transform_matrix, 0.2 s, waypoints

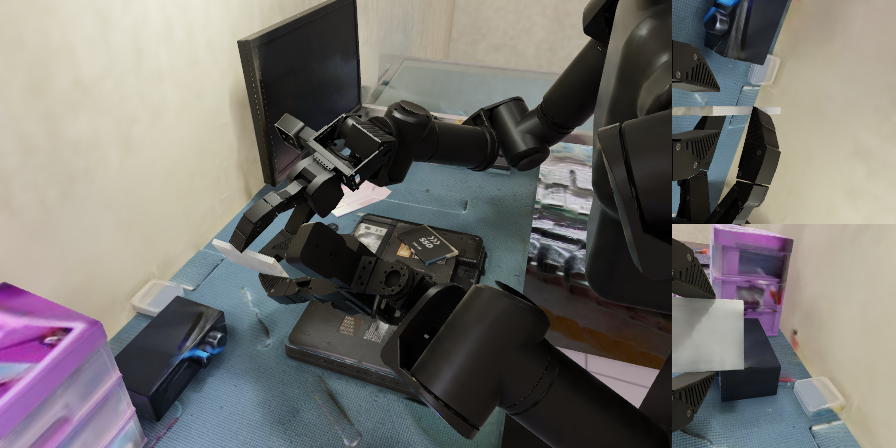R 479 143 141, 43 77 -47, -3 -50 -86, 70. L 422 158 150, 85 -32 -42, -8 -86 50, 37. Camera 144 630 604, 30 -76 -58, -93 -37 0
right matrix: 0.901 -0.033 0.432 0.479 -0.389 -0.502 0.772 0.143 0.191 -0.864 -0.466 0.141; gripper: 0.070
left matrix: 0.524 -0.077 0.848 0.422 0.390 -0.864 -0.319 0.158 0.757 0.498 -0.423 0.150; gripper: 0.037

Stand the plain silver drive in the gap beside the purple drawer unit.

right matrix: 0.901 -0.034 0.433 0.479 -0.391 -0.500 0.773 0.143 0.190 -0.865 -0.464 0.141; gripper: 0.058
left matrix: 0.535 -0.063 0.842 0.419 0.393 -0.864 -0.315 0.158 0.747 0.500 -0.437 0.150; gripper: 0.036
